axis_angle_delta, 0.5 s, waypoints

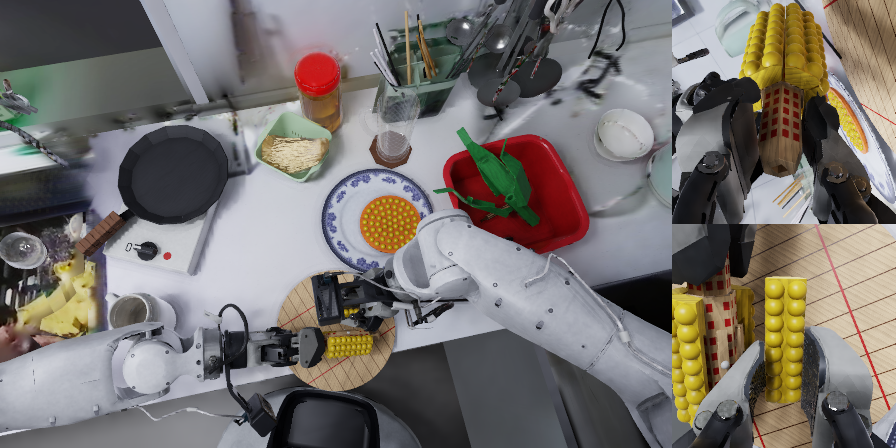R 322 -2 81, -31 54 -78, 93 33 -14, 20. L 269 36 87, 26 -93 -26, 26 33 -91, 21. Camera 218 -6 841, 32 5 -95, 16 -99 0

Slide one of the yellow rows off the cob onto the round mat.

right position: 2.0 2.7 0.3; rotation: -0.19 -0.77 0.61 18.9; gripper: 0.0
left position: -0.9 0.8 -2.1; rotation: -0.59 0.45 0.67 28.5; gripper: 0.0
